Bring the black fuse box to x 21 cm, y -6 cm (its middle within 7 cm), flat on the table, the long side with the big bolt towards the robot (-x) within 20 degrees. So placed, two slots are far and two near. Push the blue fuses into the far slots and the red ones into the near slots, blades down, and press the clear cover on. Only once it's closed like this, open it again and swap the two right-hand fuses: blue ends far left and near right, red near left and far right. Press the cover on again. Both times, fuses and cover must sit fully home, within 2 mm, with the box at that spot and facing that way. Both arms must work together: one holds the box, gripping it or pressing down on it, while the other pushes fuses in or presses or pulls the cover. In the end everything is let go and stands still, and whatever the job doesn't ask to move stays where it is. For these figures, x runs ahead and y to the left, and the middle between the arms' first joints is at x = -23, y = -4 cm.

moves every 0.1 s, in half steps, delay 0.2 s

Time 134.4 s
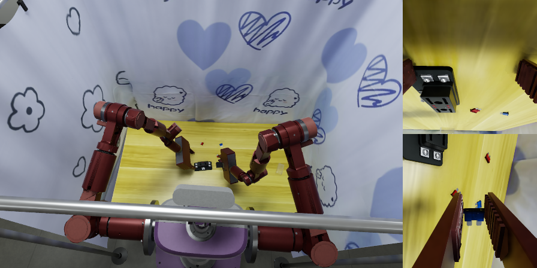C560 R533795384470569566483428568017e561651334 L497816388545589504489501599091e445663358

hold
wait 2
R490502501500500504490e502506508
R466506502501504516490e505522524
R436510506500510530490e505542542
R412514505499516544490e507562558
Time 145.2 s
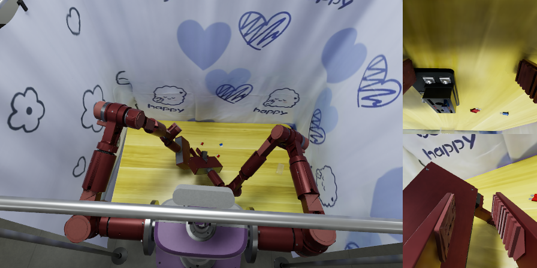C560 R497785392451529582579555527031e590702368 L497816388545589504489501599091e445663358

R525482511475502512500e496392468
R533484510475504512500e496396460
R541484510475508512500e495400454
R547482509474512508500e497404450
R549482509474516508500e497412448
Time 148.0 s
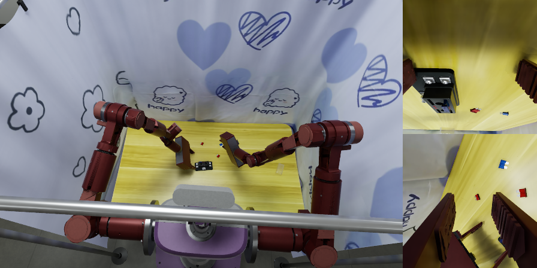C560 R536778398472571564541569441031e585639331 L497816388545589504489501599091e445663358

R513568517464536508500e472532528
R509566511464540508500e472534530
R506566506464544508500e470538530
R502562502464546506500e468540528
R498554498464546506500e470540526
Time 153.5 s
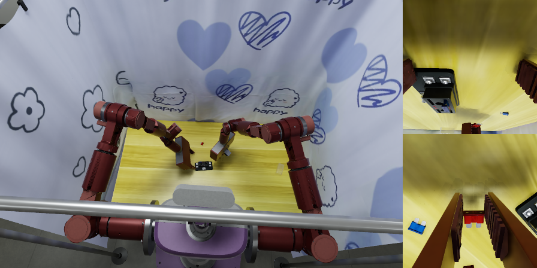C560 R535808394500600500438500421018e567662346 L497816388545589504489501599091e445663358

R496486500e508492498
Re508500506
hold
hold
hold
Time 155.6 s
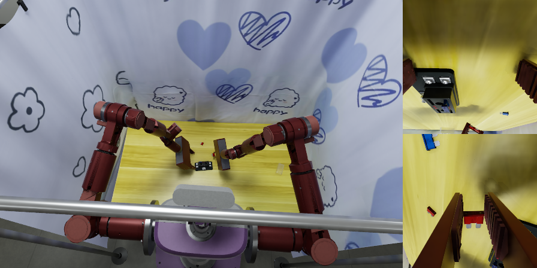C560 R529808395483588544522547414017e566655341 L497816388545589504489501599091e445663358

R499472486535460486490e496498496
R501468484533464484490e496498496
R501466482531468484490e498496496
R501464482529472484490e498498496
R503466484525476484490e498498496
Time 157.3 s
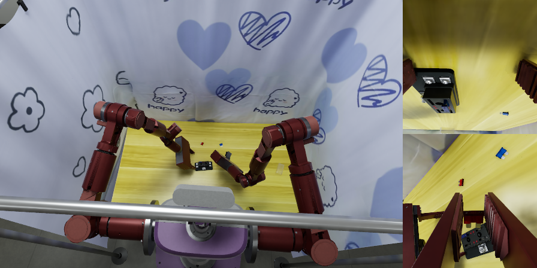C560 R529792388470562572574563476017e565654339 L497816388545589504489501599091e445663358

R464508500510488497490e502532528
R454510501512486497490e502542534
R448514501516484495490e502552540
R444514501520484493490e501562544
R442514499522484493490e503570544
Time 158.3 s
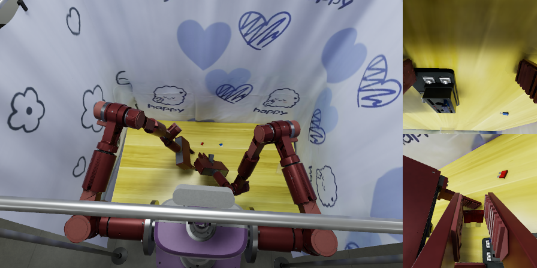C560 R506795389459543580583554514017e566681356 L497816388545589504489501599091e445663358

R479514491523504481490e501600522
R489516489521508479490e501598516
R497516488519510477490e501598510
R503518486517512475490e502592504
R511518483513512475490e500588500
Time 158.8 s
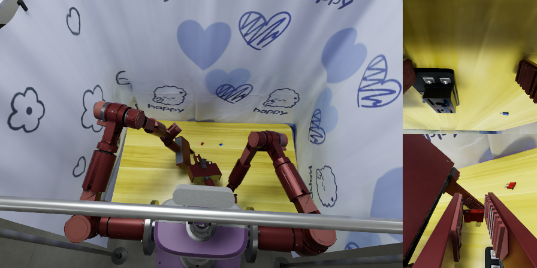C560 R500797387467529590592533523017e566706362 L497816388545589504489501599091e445663358

R515518481511512477490e502578496
R515516483509512477490e498570492
R517518483505512480490e500560492
R515514485503510484490e500548492
R511510487501508486490e500534494
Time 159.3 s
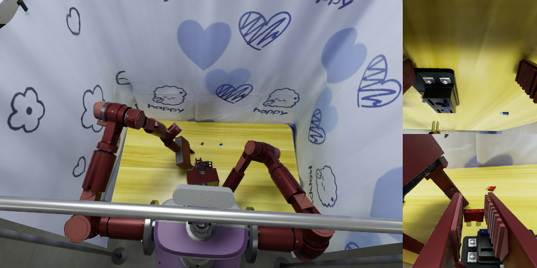C560 R504801384484524596599509515017e566726362 L497816388545589504489501599091e445663358

R506506492500504492490e500520496
R502504496e500508498
hold
hold
hold
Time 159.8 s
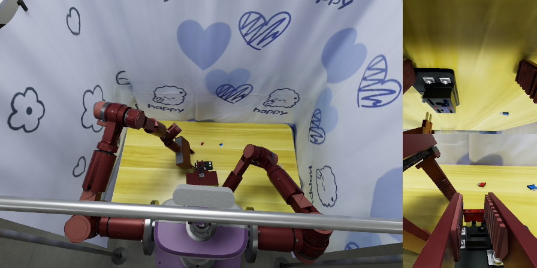C560 R506803381490524596599500510017e566733361 L497816388545589504489501599091e445663358

hold
R502502500
R504504500
R504504500e524534501
R504504500e532542502
R504506498
R504506498
R504504500e520528499
R502504500e524534499
R504506498
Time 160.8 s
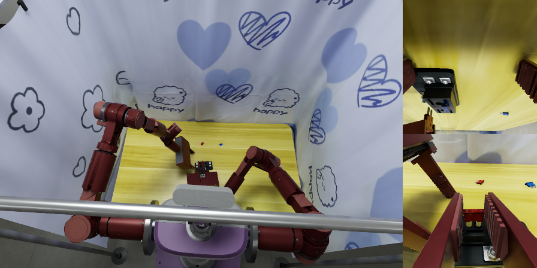C560 R507804381490525596599500510017e571739361 L497816388545589504489501599091e445663358

R504504498
R504504500
R504504500e520526497
Re518526497
hold
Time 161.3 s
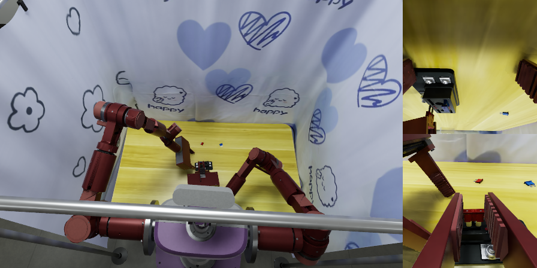C560 R507805381490525596599500510018e574743361 L497816388545589504489501599091e445663358

hold
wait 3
R498502500
hold
R498502500
R498504500e514524495
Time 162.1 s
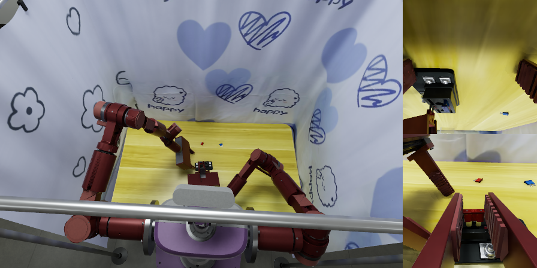C560 R508806381490524596599500510018e576746361 L497816388545589504489501599091e445663358

R500506500e518530493
R502508500
R500506500
hold
Re508514496
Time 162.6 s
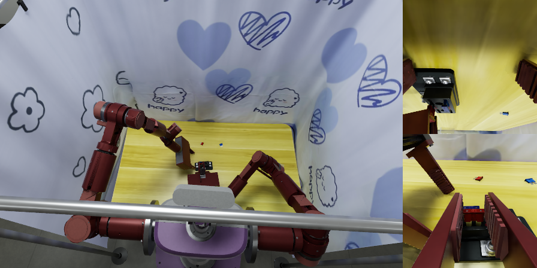C560 R508807381490525596600500510018e578749360 L497816388545589504489501599091e445663358

Re508514496
hold
hold
hold
R498500498
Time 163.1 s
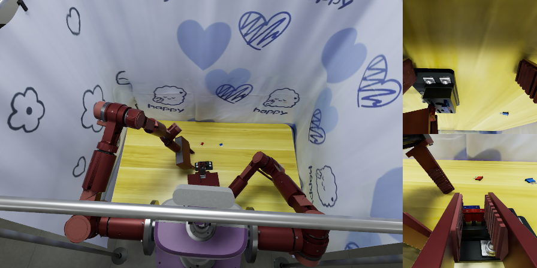C560 R508807381490525596600500510018e579751359 L497816388545589504489501599091e445663358

R496500496
R496500498
Re508514496
Re508514496
hold
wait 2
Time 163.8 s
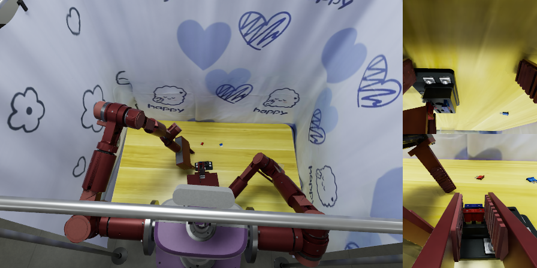C560 R507807381490525596599500510018e580753359 L497816388545589504489501599091e445663358

hold
R502500500
R502502500
R500504500e510518493
R500506500e512522493
R502508500
R502506500
R500504500
R500504498
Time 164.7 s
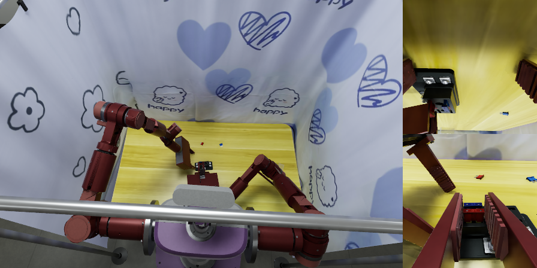C560 R507808381490524597600500510018e582756358 L497816388545589504489501599091e445663358

R500506498e510518493
R500506500e511520491
R502508500
R502506500
R500506500
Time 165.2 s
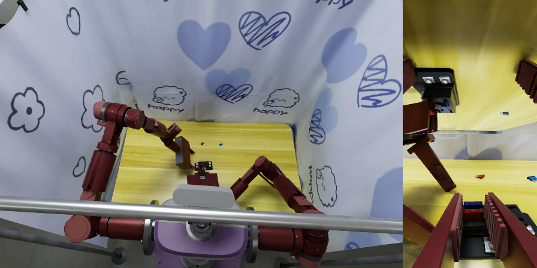C560 R507808381490524597600501510018e583758357 L497816388545589504489501599091e445663358

R500506498
R502504498e506512496
Re508510496
hold
hold
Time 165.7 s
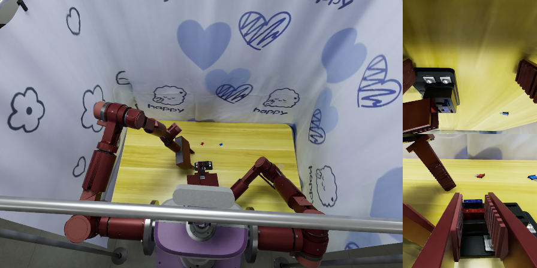C560 R507809381490523597600501510018e584759356 L497816388545589504489501599091e445663358

hold
R500502500500500500514
R500502500500500500510
hold
hold
hold
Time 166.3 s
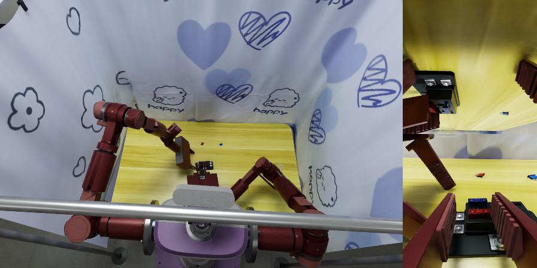C560 R507809381490524597600500510029e584760356 L497816388545589504489501599091e445663358

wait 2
R500488500
R500474500
R528452498500500500504
R556434499
R538458502
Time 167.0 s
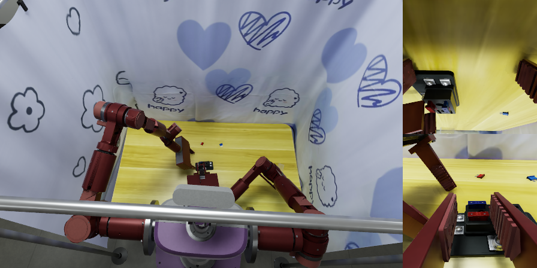C560 R508806380490525596599500510029e585759357 L497816388545589504489501599091e445663358

R510488503
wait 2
R498498502e500496502
R490496507500494502500e500484508
R479492513500488504500e503464516
R469486524500484506500e501444522
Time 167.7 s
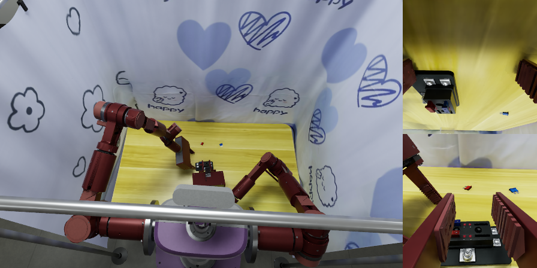C560 R514799380490525596599500510031e590753361 L497816388545589504489501599091e445663358

R464484528498480506500e504426526
R462482530496476506500e506410528
R464482530494474504500e508394528
R470482528492472502500e507382522
R476482528490474501500e507370516
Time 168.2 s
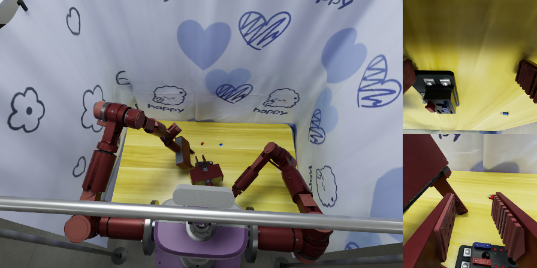C560 R504796386470526592596507529031e591735366 L497816388545589504489501599091e445663358

R488484527488476497500e504364506
R501486524486478493500e506356496
R515486523483482491500e505354484
R529486520479488489500e504354472
R545484519479492487500e504358462
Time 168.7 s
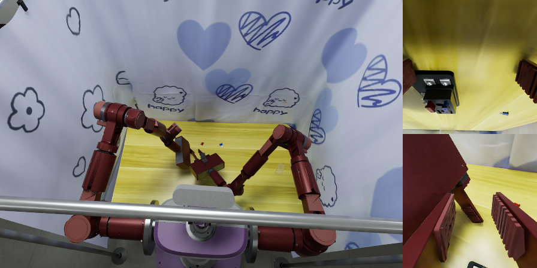C560 R500793392451538579587510549031e592701367 L497816388545589504489501599091e445663358

R557482519479496487500e503364452
R565480516479502487500e503376444
R571476514481506487500e500388438
R575472512483510487500e500396434
R573470508483512487500e502408434
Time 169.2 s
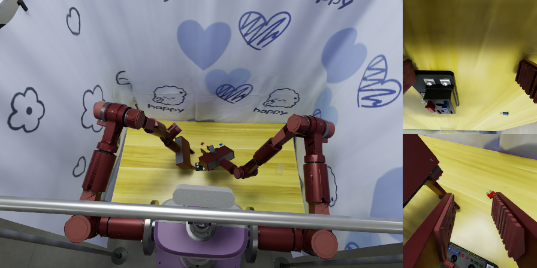C560 R514790395453559566586512550031e593667356 L497816388545589504489501599091e445663358

R568470504485512491500e502420436
R558470502488512493500e501438442
R550474501490510495500e501450450
R536482500494508496500e500468466
R522488501498506496500e499482480
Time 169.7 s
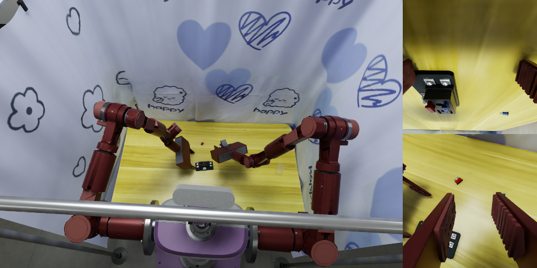C560 R531784396466572561591510539031e593646341 L497816388545589504489501599091e445663358

R506494500e498492492
hold
hold
hold
hold
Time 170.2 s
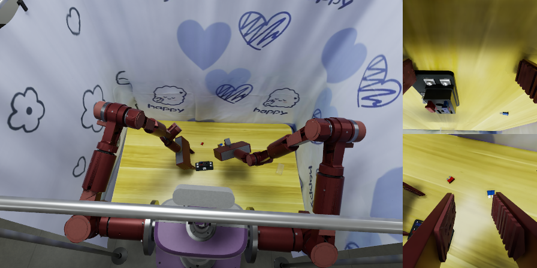C560 R535782396469574560593509536031e593642337 L497816388545589504489501599091e445663358

R500504504e504504504
R499512510496498498500e503508510
R497526518492498496500e495514514
R496536528488496495500e489520521
R494546532484496493500e485526525
R496550538483496491500e482532529
R496558540481496489500e478540533
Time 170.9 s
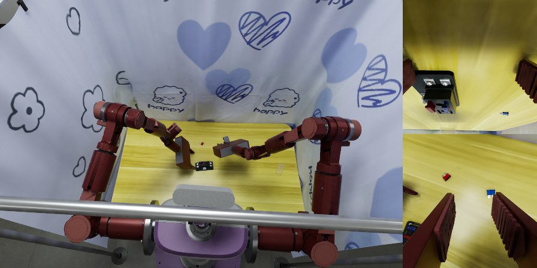C560 R535788401471579554593509537031e592646340 L497816388545589504489501599091e445663358

R496558540479496489500e476544536
R496556540475496487500e474548536
R498554538475496485500e472550534
R498548534477498485500e472554534
R498544528477498485500e474554532
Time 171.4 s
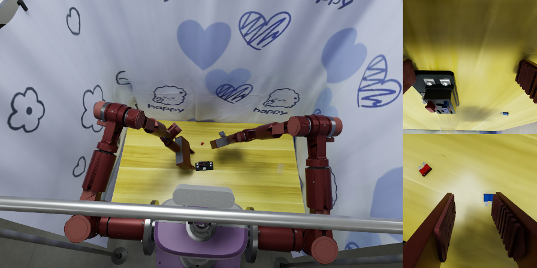C560 R534802412478590537592507538031e586656348 L497816388545589504489501599091e445663358

R500536526477498487500e474554528
R499528520477498487500e473554524
R499522514477500487500e475552522
R499516510479500487500e477550519
R500510506483500489500e481544515
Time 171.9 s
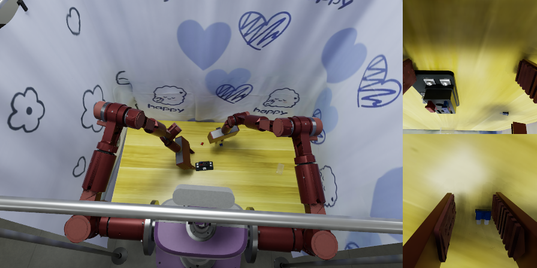C560 R533811419490598516592503539031e579670356 L497816388545589504489501599091e445663358

R500506504485502491500e483536511
R498504502488502493500e485532509
R498502500492500494500e488522507
Re494512502
Re498504502
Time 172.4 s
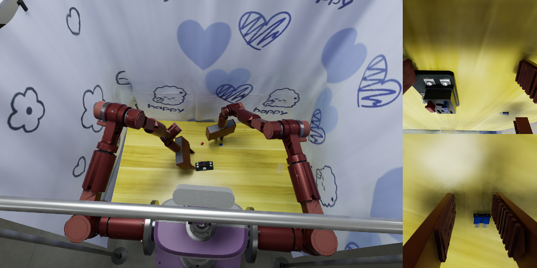C560 R533813421498600502593501537031e575680359 L497816388545589504489501599091e445663358

hold
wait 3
R508506496e500500500
R521514487498502500500e502494498
R523514487e502492496
R512506495e500496498
